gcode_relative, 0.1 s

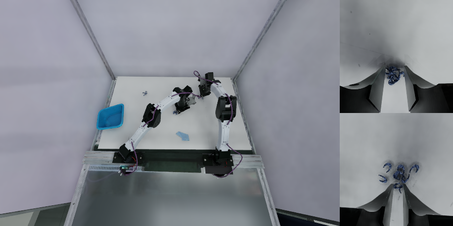R 533 -246 28, 42 17 -89, 36 -93 -1, 19. L 382 -44 15, 8 -18 -98, -92 -38 0, 37. Camera -161 13 952, 49 2 -87, 3 -100 0

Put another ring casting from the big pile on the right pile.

T1 G91 G1 X0.0 Y0.0 Z0.0 A0.0 B0.0 C0.0 S0.0
T2 G91 G1 X-1.8 Y0.6 Z1.0 A0.1 B0.1 C-0.4 S32.2
